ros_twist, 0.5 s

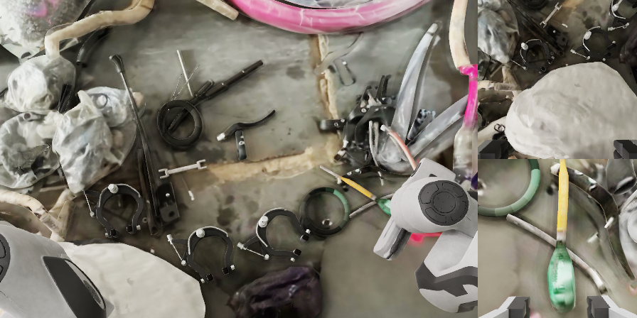R 327 -221 59, 9 -10 -99, 59 -80 13, 42. L 430 367 313, 0 0 -100, -87 -50 0, 77. Camera 284 145 1176, 23 -10 -97, -40 -92 0

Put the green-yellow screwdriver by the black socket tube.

right_twist: {linear: {x: 0.001, y: -0.001, z: -0.027}, angular: {x: -0.06, y: -0.04, z: -0.01}}
right_gripper: {position: 0.043}
left_twist: {linear: {x: 0.000, y: 0.000, z: 0.000}, angular: {x: 0.00, y: 0.00, z: 0.00}}
left_gripper: {position: 0.078}
